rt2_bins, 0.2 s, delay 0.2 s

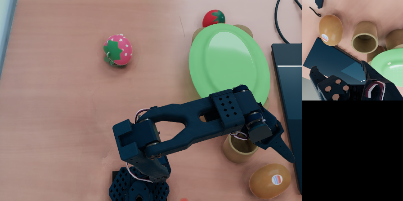R 46 -214 106, 10 -39 -92, 81 57 -16, 74. Camera -151 -12 650, 45 -3 -89, -5 -100 0

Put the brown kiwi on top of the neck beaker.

0 129 129 126 128 128 128 86
